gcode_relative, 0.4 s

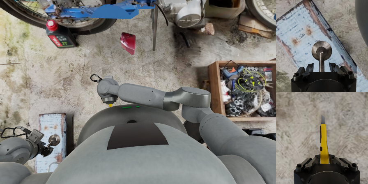R 263 133 14, 0 11 -99, 8 -99 -11, 21. L 17 423 134, -7 10 -99, -54 -84 -5, 41. Camera 120 10 1000, 18 -5 -98, -3 -100 4

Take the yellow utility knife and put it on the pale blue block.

T1 G91 G1 X1.6 Y4.6 Z57.6 A1.5 B-3.3 C11.3 S0.0
T2 G91 G1 X41.8 Y-15.8 Z59.8 A-1.9 B-0.5 C-4.3 S41.8
